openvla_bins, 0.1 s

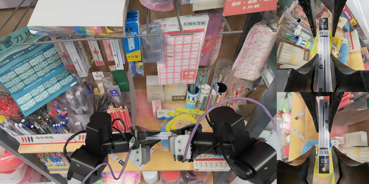R 108 138 655, -80 5 59, -5 -100 2, 31. L 59 140 677, 99 -6 16, 5 100 3, 21. Camera 1065, -10 -61 -78

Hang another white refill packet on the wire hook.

128 128 128 128 128 128 188 128 128 128 128 128 128 28
